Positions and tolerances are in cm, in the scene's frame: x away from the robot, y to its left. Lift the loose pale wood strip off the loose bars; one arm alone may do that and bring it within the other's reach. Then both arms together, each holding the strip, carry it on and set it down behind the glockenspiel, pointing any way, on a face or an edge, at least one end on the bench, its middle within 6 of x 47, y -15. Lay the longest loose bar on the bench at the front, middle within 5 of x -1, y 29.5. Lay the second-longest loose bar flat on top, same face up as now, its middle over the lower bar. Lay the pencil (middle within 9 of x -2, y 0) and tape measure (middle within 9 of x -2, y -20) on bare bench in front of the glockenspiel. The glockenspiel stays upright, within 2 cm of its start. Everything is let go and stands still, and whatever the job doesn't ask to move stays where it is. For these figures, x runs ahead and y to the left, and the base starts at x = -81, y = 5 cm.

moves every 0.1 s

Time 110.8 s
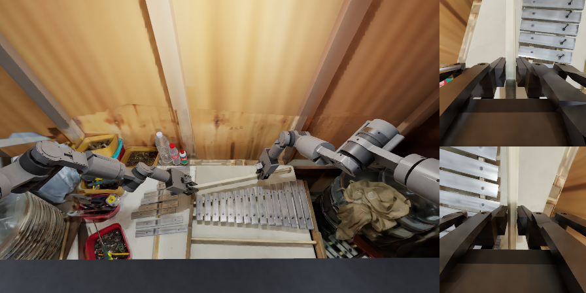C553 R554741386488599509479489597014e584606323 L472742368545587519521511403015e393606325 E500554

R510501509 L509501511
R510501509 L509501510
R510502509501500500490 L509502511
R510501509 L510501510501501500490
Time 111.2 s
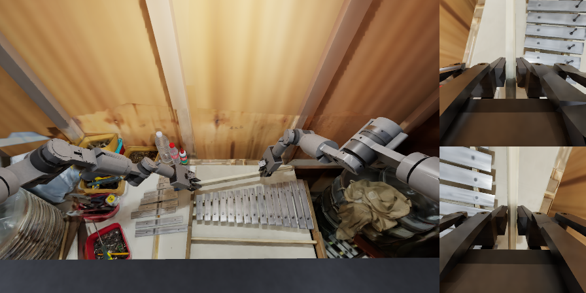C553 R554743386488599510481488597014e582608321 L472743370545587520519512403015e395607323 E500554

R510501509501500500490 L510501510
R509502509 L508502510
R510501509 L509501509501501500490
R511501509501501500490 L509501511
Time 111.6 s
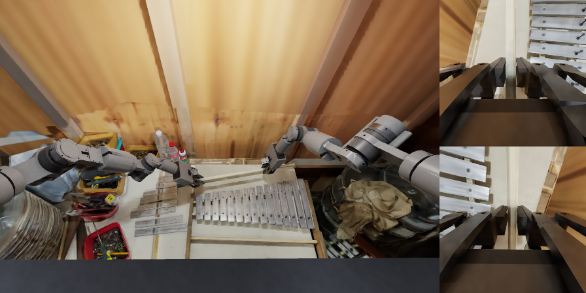C553 R558741390488599511482486597014e584608323 L476742374545587520518513403015e401607323 E500554

R511501510 L510502510
R509502508 L510502509501501500490
R510502509501500500490 L509502511
R511501509 L510501510
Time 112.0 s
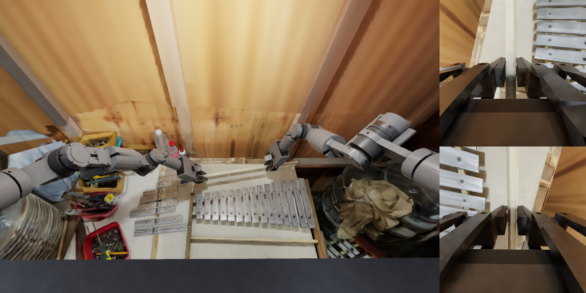C554 R565744392488599512482486597014e590611323 L483744377545587521518514403015e410612320 E500554

R510502509501501500490 L509501510501501501490
R509501509 L508501509
R510502508 L509502509e515517486
R510504508501500500490 L509504511501501500490e515520486
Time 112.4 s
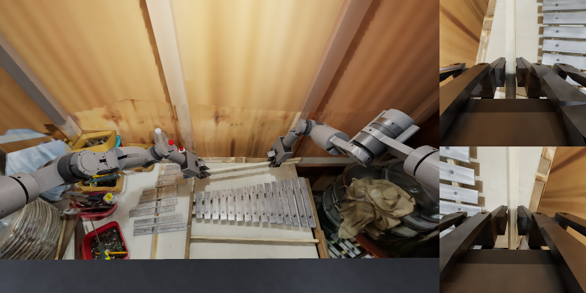C554 R570738395488598514484484597014e594607323 L488737381545587521516516403015e418610315 E500554

R510504508e537533491 L510506509
R509503507502501500490e544537489 L509505510
R514508505 L508505511502501500490
R511509507 L507507511
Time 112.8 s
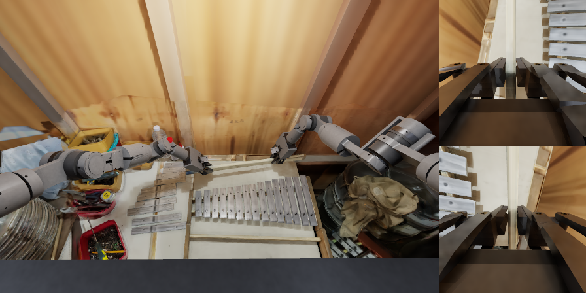C554 R569737400488598515485483597014e600615322 L487737387545586522515517403015e417613317 E500554

R508509508501500501490e518523501 L507509510
R508508507e517522500 L506507509
R507511505 L505510506
R505513505 L504513506
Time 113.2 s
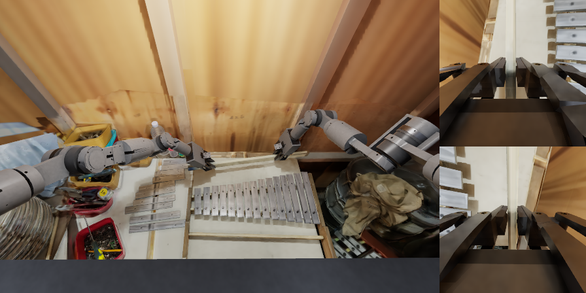C554 R574735403487598516486483597014e607617324 L492735391545586522515517403015e420612320 E500554

R505514505 L504514506
R503510504 L503510504
R502511503 L501510503
R500513502 L500513502
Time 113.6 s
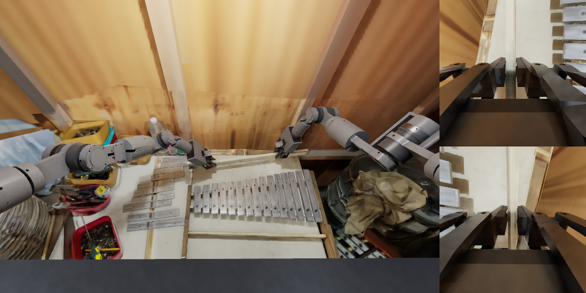C554 R577730401487598516486483597014e609613321 L495730388545586522515517403015e422608317 E500554

R500516502 L500516502
R501511502 L500511502
R501511502 L500511502
R500512502 L500513502
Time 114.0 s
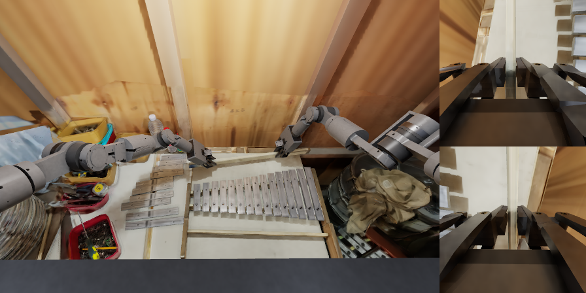C553 R574728404487598516485483597014e607611325 L492727391545586523516517403015e421606319 E500554

R500515501 L500515502
R500511501 L500511501
R500511501 L500511502
R500512502 L500513502
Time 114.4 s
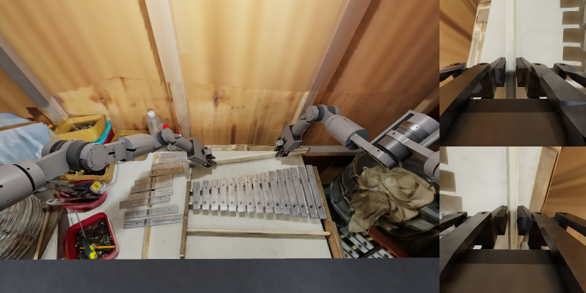C554 R574727405487598516484482597014e607610326 L492727391545586523517517403015e422606318 E500554

R501512501 L500511501
R500508500 L500507500
R500503501500500500536 L500504500500500500536
R500501500500500500536 L500502501500500500536
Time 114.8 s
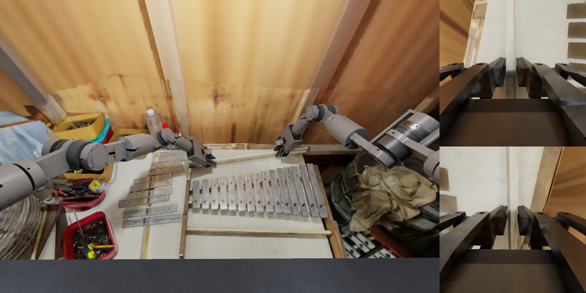C554 R573728406487598516485482597027e605612326 L491729393545586523516518403026e420607320 E500554

R500501500500500499532 L500500501500500500532
R500501500500500500513 L499500501500500500514
hold
hold
